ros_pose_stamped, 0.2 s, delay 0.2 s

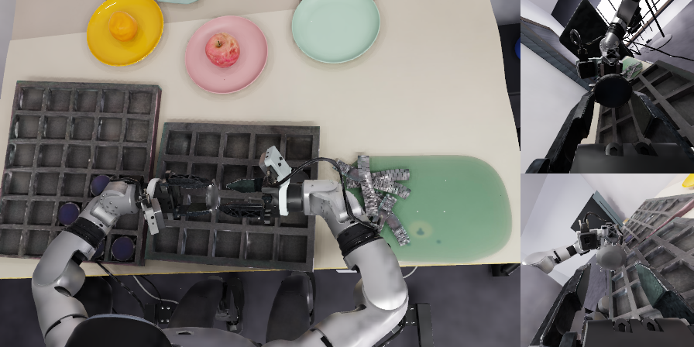R 272 -30 141, 2 100 1, 69 -1 -72, 64. L 274 7 140, -1 -100 -2, -72 2 -70, 47. Camera 147 -203 867, 22 16 -96, 2 -99 -16
right_pose: {position: {x: 0.2723, y: -0.0299, z: 0.1412}, orientation: {x: -0.657, y: -0.257, z: -0.273, w: 0.654}}
right_gripper: {position: 0.0641}
left_pose: {position: {x: 0.2744, y: 0.0075, z: 0.1398}, orientation: {x: 0.275, y: -0.659, z: 0.644, w: 0.274}}
left_gripper: {position: 0.0474}

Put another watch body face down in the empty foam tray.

right_pose: {position: {x: 0.2720, y: -0.0071, z: 0.1414}, orientation: {x: -0.659, y: -0.260, z: -0.271, w: 0.651}}
right_gripper: {position: 0.0653}
left_pose: {position: {x: 0.2744, y: 0.0075, z: 0.1398}, orientation: {x: 0.274, y: -0.659, z: 0.644, w: 0.274}}
left_gripper: {position: 0.0373}
